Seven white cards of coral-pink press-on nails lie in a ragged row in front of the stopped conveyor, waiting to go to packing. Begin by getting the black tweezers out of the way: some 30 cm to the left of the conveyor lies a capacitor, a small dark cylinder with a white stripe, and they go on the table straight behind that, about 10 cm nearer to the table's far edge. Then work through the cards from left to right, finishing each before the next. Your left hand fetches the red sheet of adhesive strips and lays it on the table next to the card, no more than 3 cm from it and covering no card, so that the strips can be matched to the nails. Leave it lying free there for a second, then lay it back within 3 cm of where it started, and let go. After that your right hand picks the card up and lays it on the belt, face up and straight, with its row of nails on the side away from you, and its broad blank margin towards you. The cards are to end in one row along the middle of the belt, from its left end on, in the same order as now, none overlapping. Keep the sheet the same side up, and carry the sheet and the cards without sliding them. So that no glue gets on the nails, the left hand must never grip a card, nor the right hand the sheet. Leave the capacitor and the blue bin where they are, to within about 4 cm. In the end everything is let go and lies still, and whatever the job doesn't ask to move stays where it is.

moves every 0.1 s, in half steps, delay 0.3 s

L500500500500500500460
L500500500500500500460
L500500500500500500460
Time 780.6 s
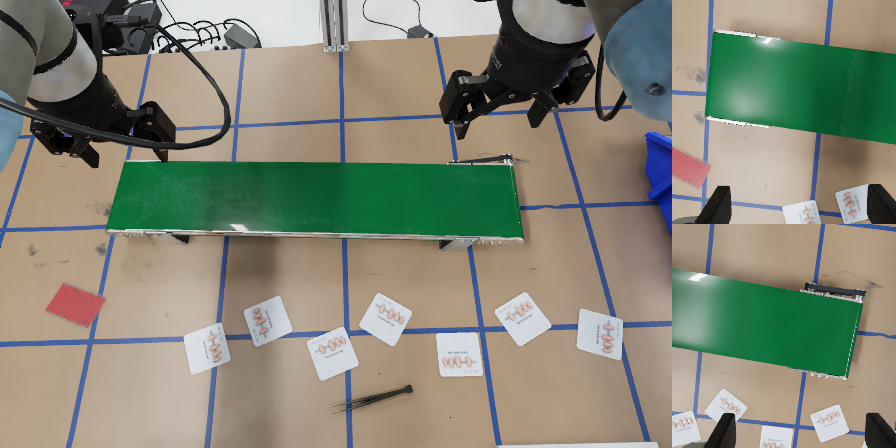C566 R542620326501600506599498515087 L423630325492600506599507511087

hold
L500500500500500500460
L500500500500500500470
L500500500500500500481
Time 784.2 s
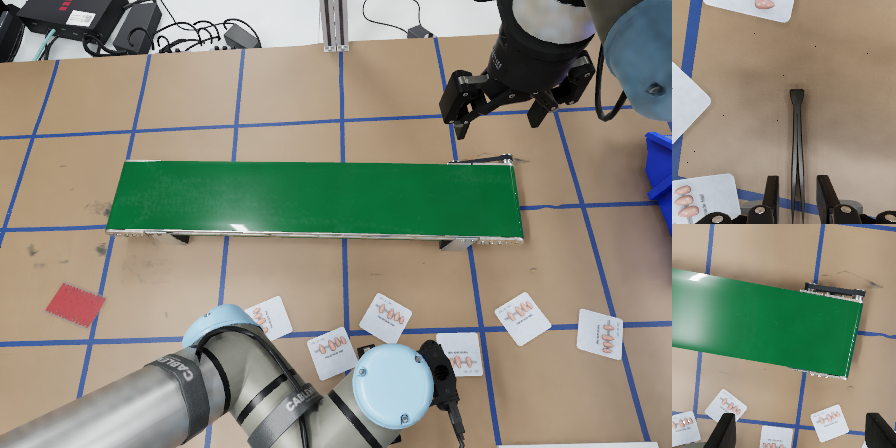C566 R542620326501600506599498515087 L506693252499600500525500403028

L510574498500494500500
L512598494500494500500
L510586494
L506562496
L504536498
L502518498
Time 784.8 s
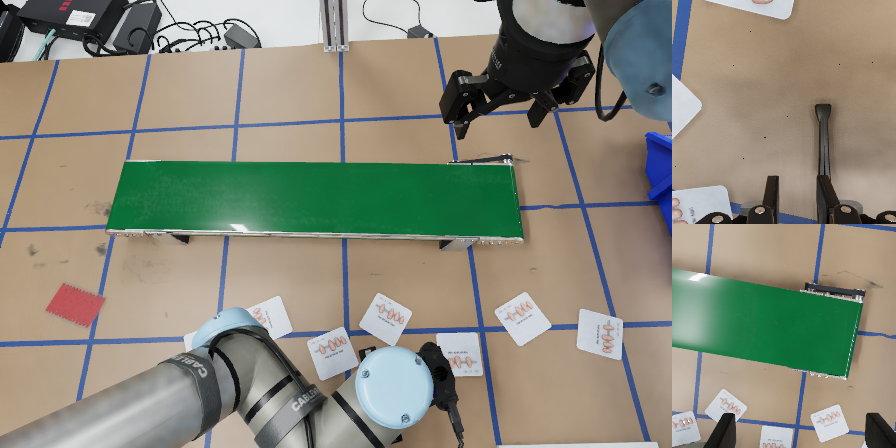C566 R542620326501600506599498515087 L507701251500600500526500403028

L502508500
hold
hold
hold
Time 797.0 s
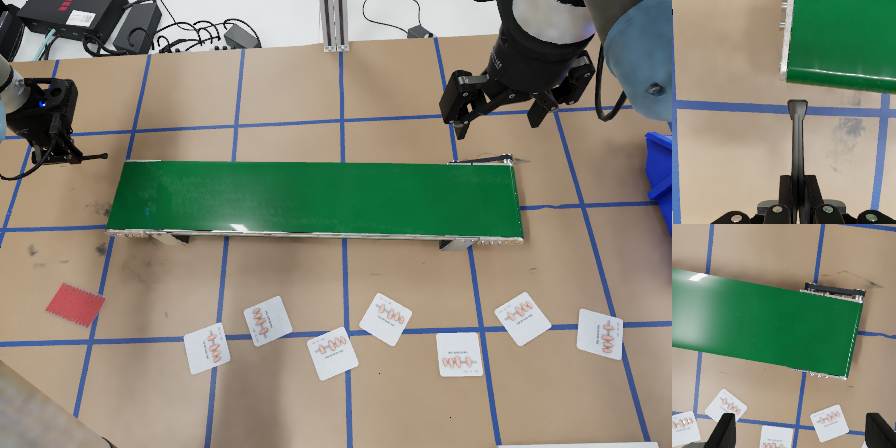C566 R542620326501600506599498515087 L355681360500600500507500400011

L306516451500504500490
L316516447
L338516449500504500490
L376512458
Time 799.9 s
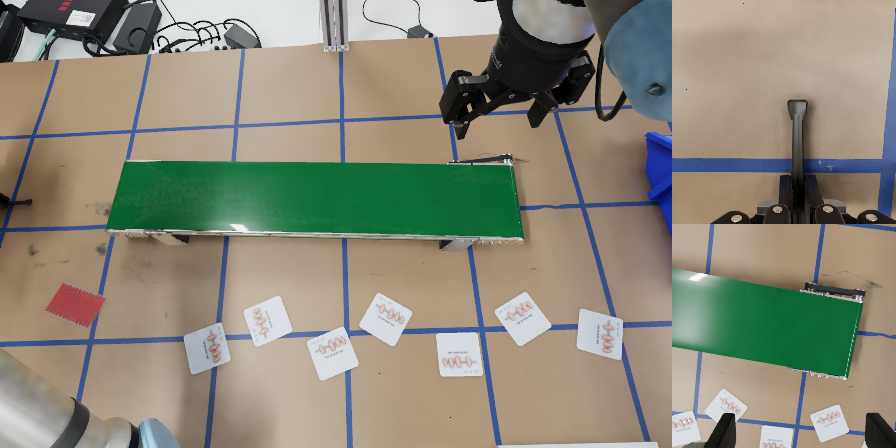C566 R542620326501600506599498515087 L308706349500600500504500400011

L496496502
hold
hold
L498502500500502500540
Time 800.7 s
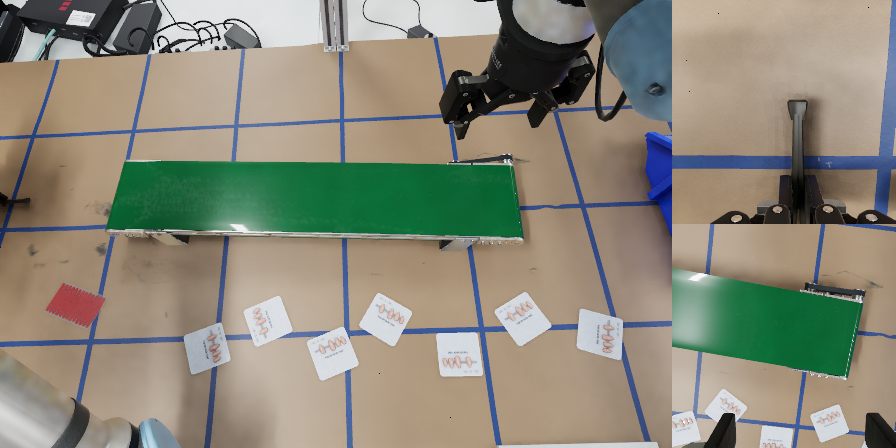C566 R542620326501600506599498515087 L308704350500600500503500400011

L500458498500500500540
L500452498500500500528
L502452498500500500527
L502454500500500500516
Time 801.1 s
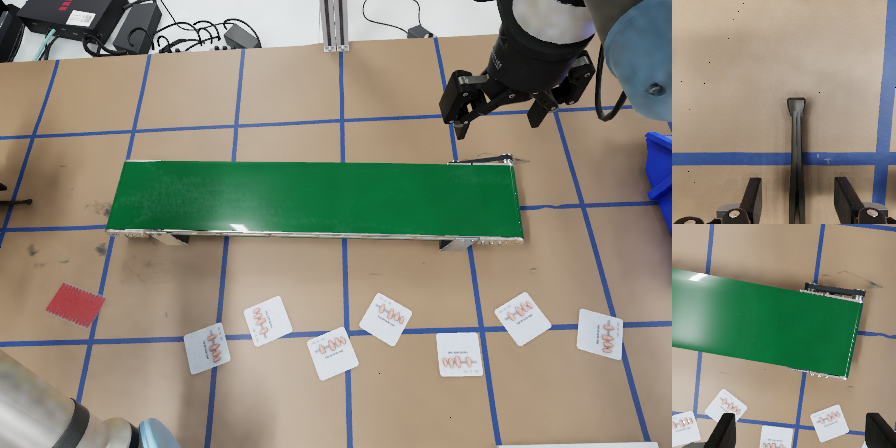C566 R542620326501600506599498515087 L308702350500600500503500400051

L502466500
L502476500
L502486500
L502492500
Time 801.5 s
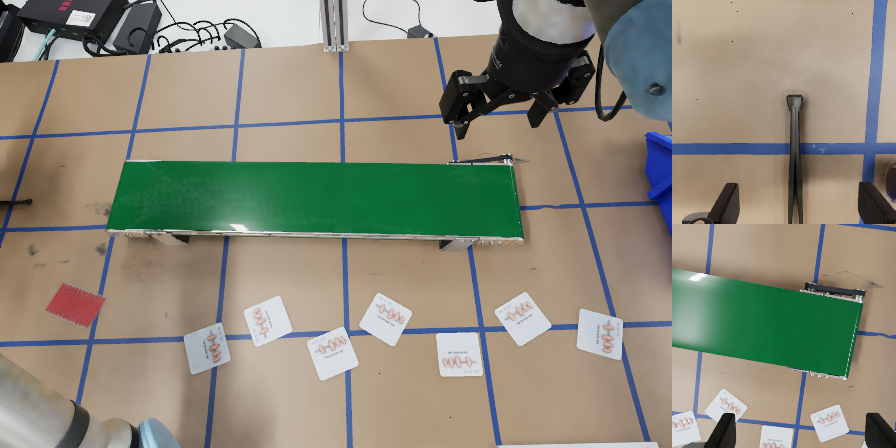C566 R542620326501600506599498515087 L308696350500600500503500400079

L502498500
L500500500
hold
hold
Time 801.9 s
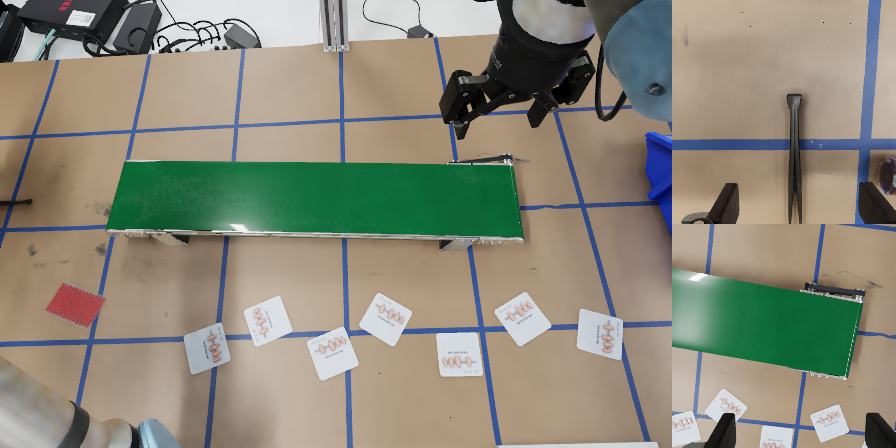C566 R542620326501600506599498515087 L308694350500600500503500400079

L500502498
L502502496500496500500
L506502494500490500500
L510502490500484500500
L514500486500476500500
L520500482500470498500
L524500478500464498500
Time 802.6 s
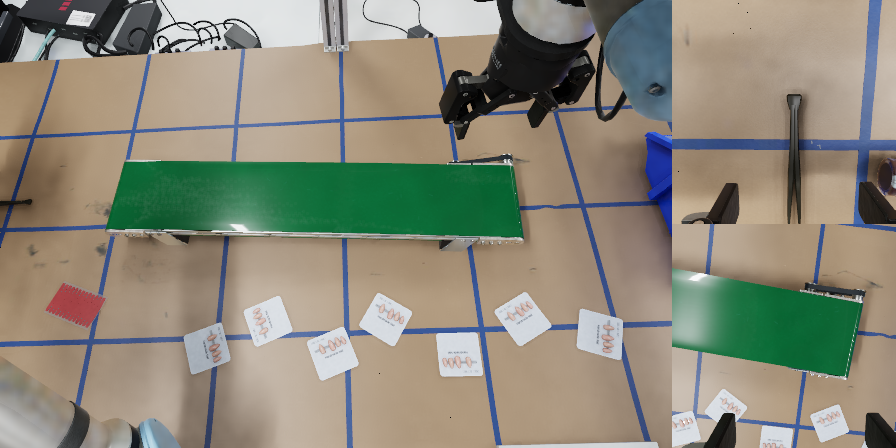C566 R542620326501600506599498515087 L308694349500600500505500400079

L528500472500458498500
L532498468500450498500
L536498466500444498500
L538498462500440498500
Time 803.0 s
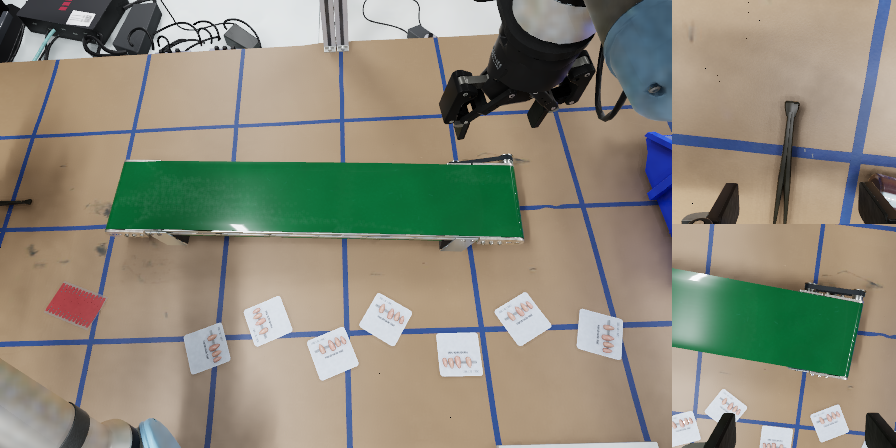C566 R542620326501600506599498515087 L310694347500600500516500401079

L542498458500434498500
L546500456502430498500
L548500452502426498500
L552500450500422498500
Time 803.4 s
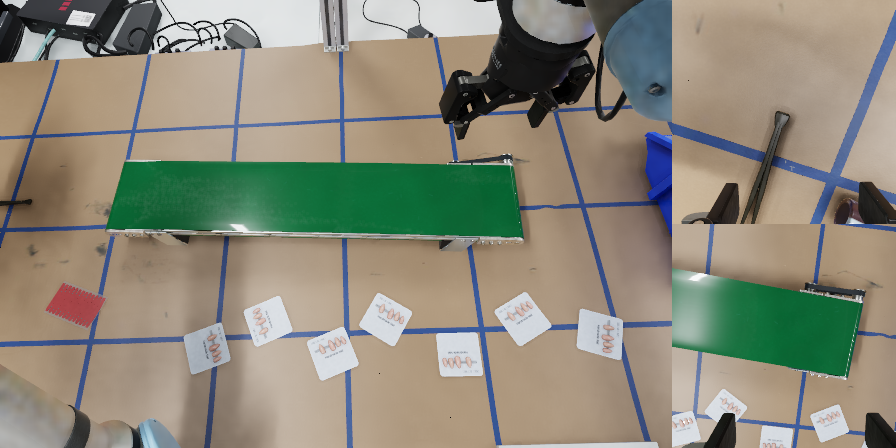C566 R542620326501600506599498515087 L314694343501600500538500407079

L554502446500418498500
L556502444500416498500
L558502440500414500500
L560504438500412500500
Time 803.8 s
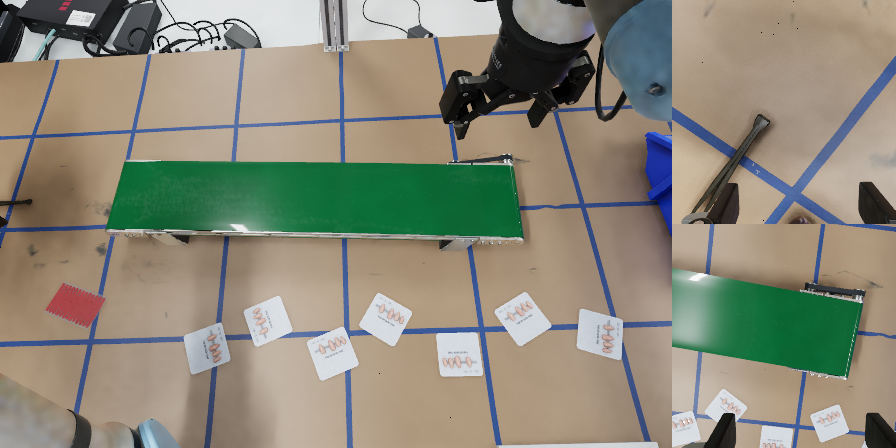C566 R542620326501600506599498515087 L319694338502600501564500423079

L562504436500410500500
L562506436500408498500
L562506434500408498500
L564508434498408498500
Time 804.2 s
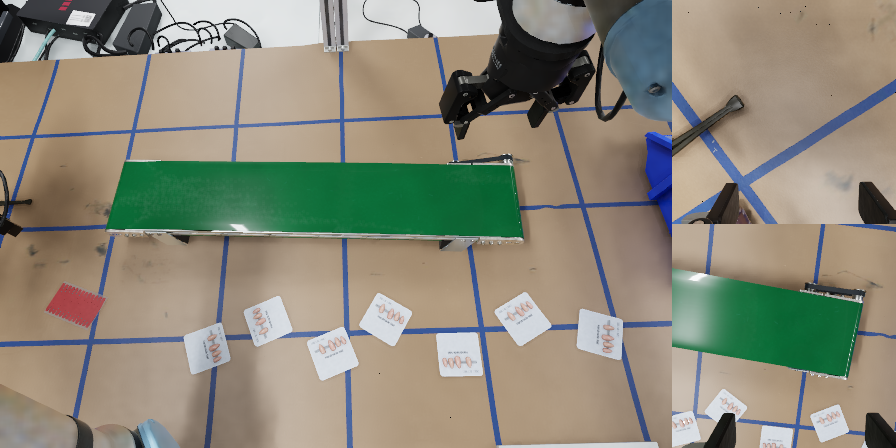C566 R542620326501600506599498515087 L326694331502600501587499451079

L564508432498408498500
L564510432498408498500
L564510432498408500500
L564510432498410500500
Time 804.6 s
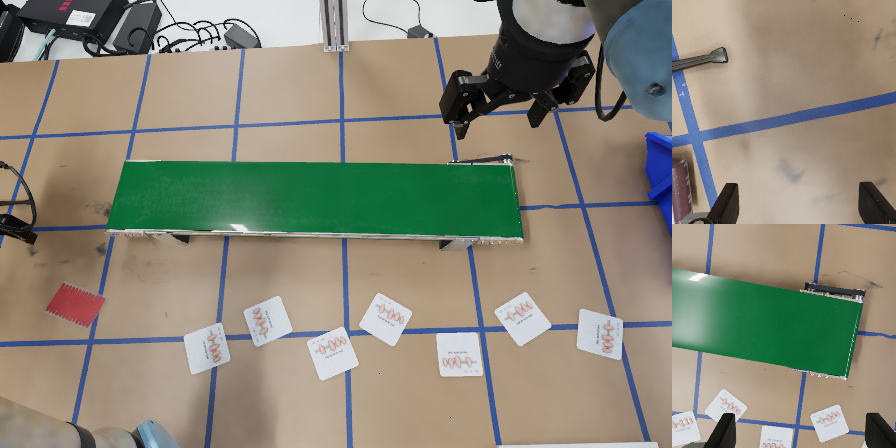C566 R542620326501600506599498515087 L333695323501600502599499487079

L562512432498412500500
L562512434498414500500
L560512434498416500500
L558512436500420500500
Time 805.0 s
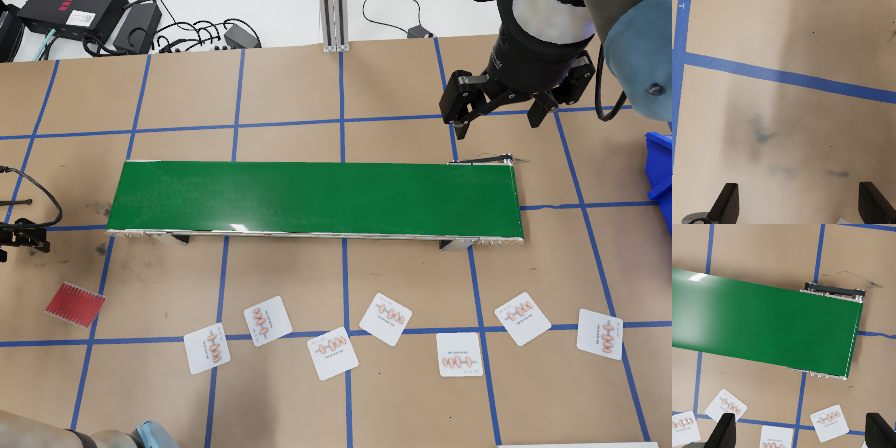C566 R542620326501600506599498515087 L341696315501600501597498525079

L556512438500424500500
L554512442500428500500
L550512444498432500500
L546512448498436500500
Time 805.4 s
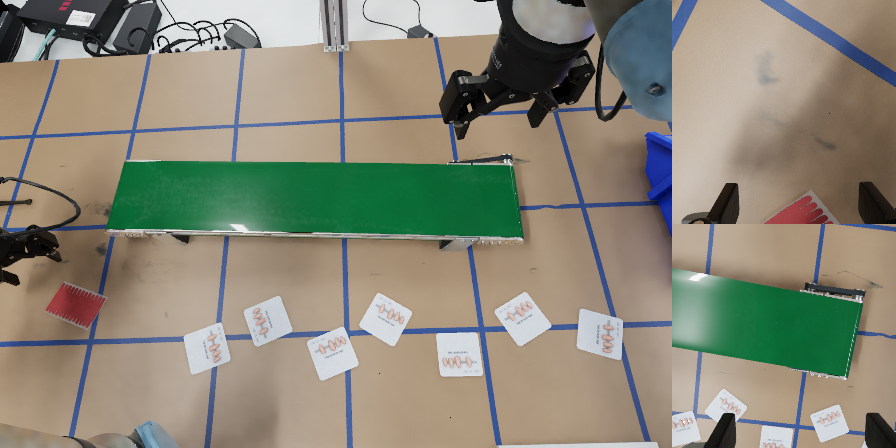C566 R542620326501600506599498515087 L349697306501600501579499561079

L544512452498440500500
L540512456498446500500
L536510460498452500500
L532510466498460500500
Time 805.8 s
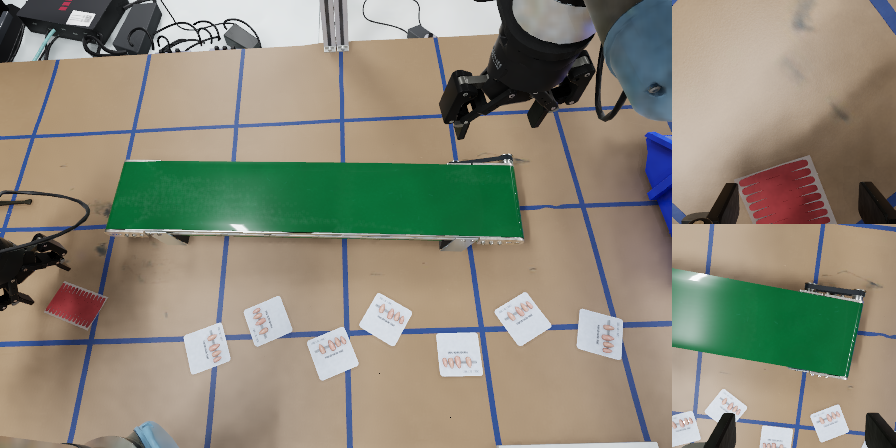C566 R542620326501600506599498515087 L354698301500600501562499578079

L526508472500466500500
L520506478500474500500
L514506484500482500500
L510504488500488500500
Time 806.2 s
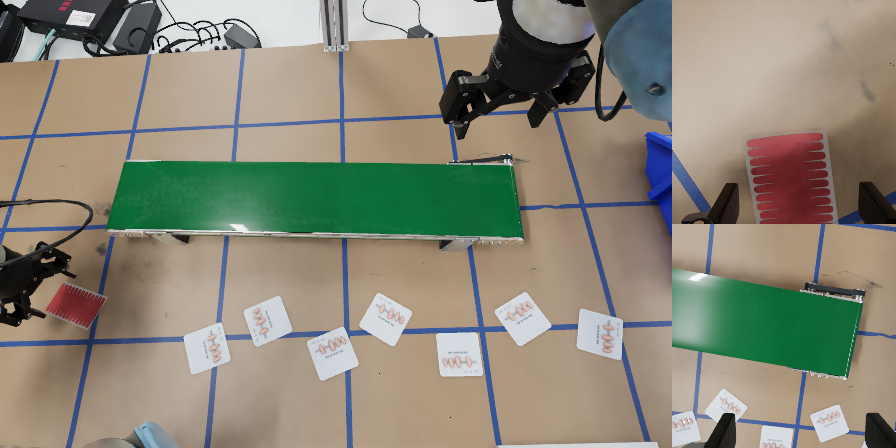C566 R542620326501600506599498515087 L358699296500600500544500590079

L506502492500494500500
L504502496
hold
hold
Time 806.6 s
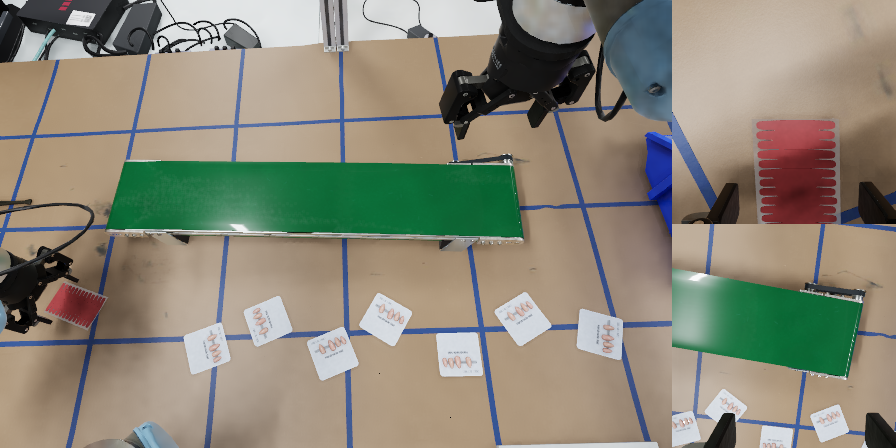C566 R542620326501600506599498515087 L360700294500600500536500593079

hold
L502516500
L506542500500498500500
L510556500
L510548500
L508534500
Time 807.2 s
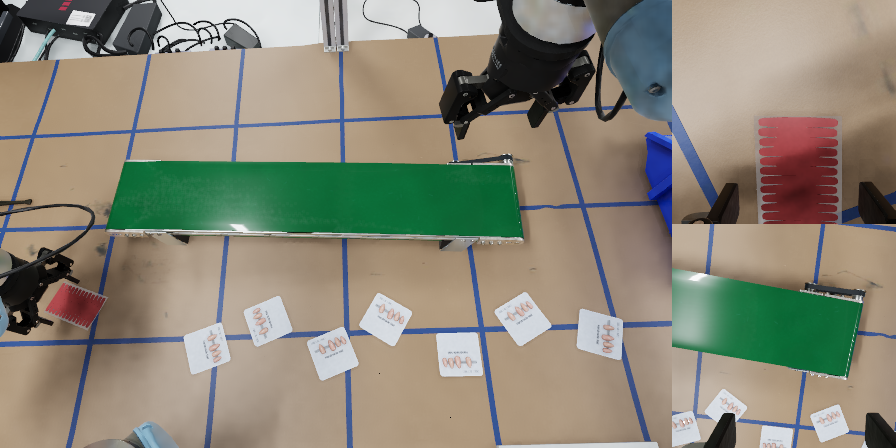C566 R542620326501600506599498515087 L360701293500600500535500594079

L504520500
L502510500
L502506502
hold
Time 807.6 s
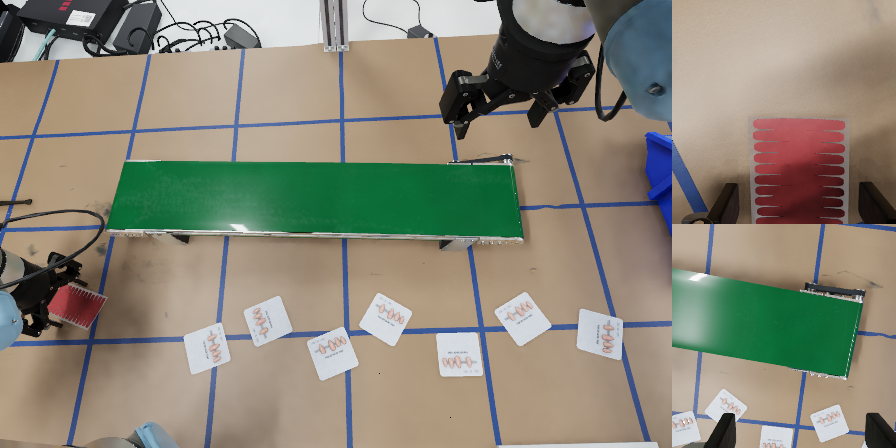C566 R542620326501600506599498515087 L361706293500600500534500594079

hold
hold
hold
hold
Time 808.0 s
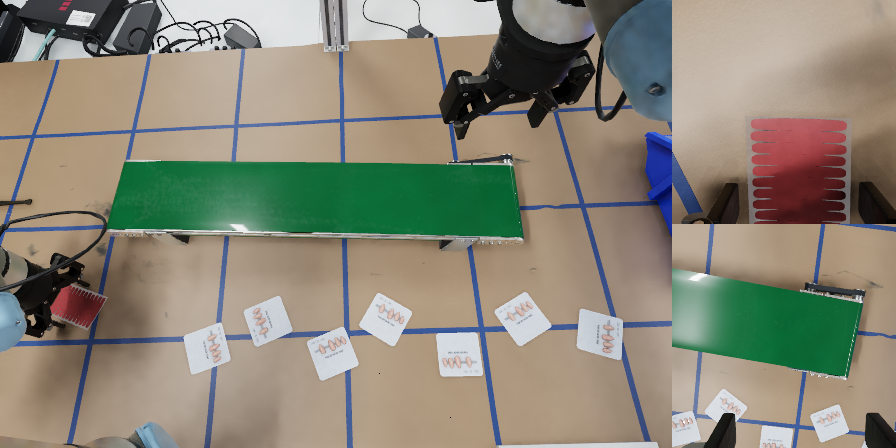C566 R542620326501600506599498515087 L362707293500600500534500594079

hold
L498498500500500500471
L498498500500500500471
L498498500500500500471
hold
L500500500500500500486
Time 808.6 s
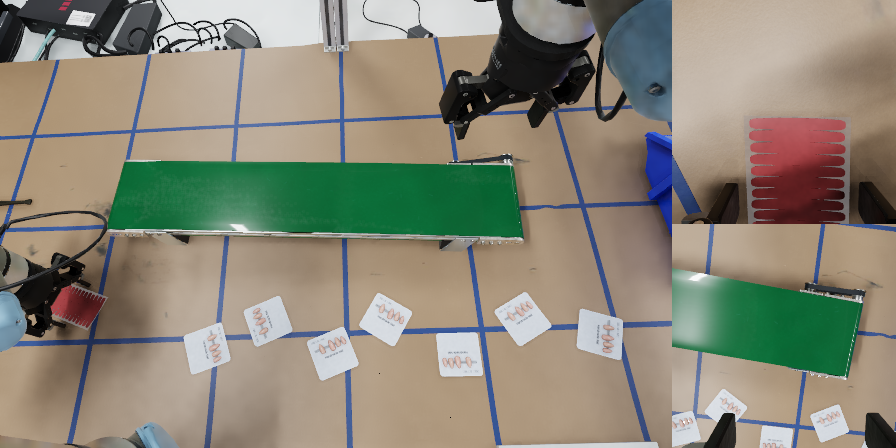C566 R542620326501600506599498515087 L362707293500600500535500594079

L500500498500500500491
L500500498500500500491
L500500498500500500491
L500488498
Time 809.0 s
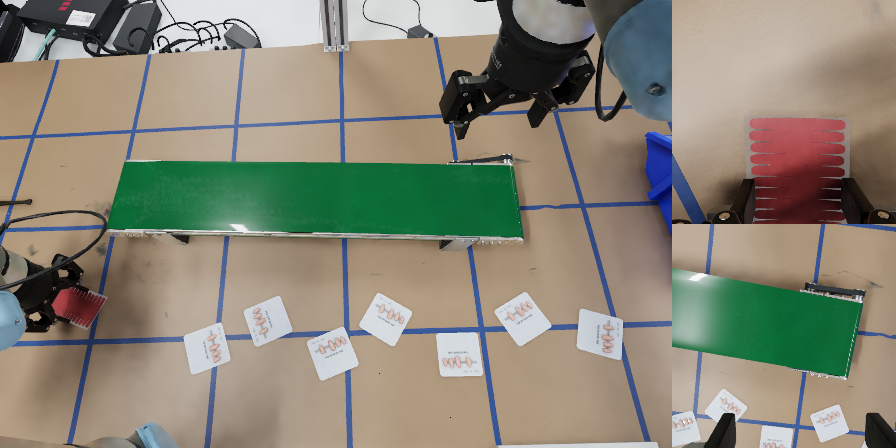C566 R542620326501600506599498515087 L361707293500600500535500594059

L502478500
L502466500
L500458500
L500454502
L500464500
L500474500
L500484500
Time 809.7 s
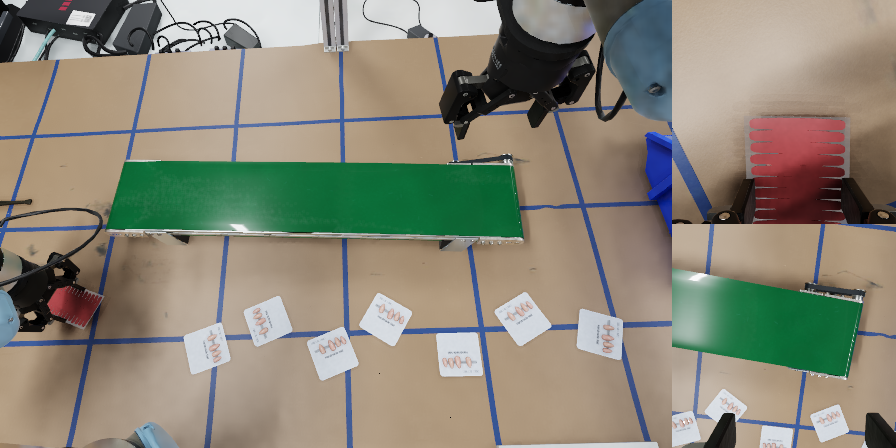C566 R542620326501600506599498515087 L362703293500600500535500594059

L500492502
L500496502
hold
hold
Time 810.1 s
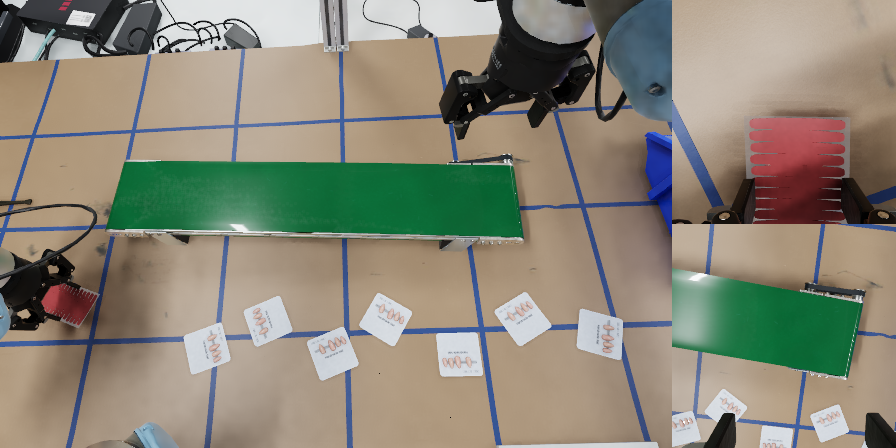C566 R542620326501600506599498515087 L362700293500600500535500594059

L516500506500506500490
L558500518500524500490
L618500532500550500490
L684502539500580500490
L742502533500604500490
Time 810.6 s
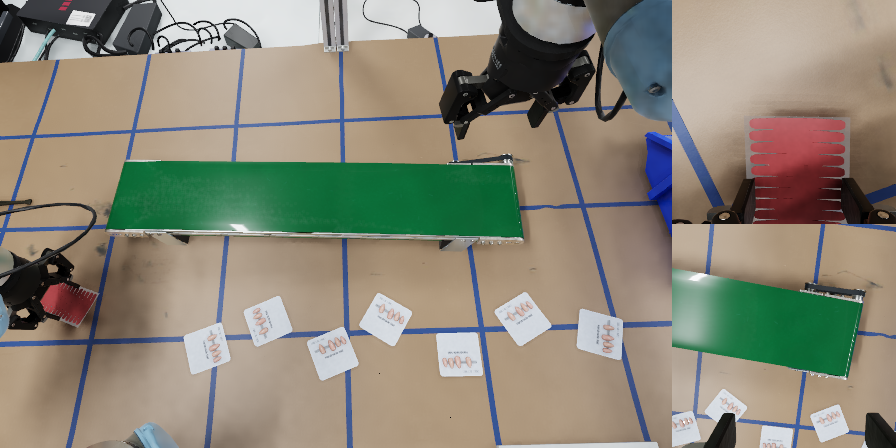C566 R542620326501600506599498515087 L362700294500600500535500594059

L702502523500586500490
L720502507500594500490
L720502489500594500490
L716502477500592500490
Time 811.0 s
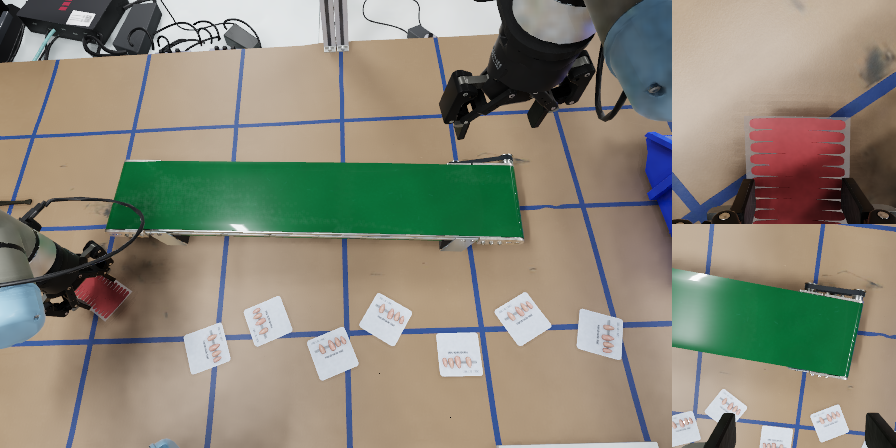C566 R542620326501600506599498515087 L385699299500600500564500576059

L680502473500578500490
L624502478500554500490
L574502484500534500490
L538502490500518500490
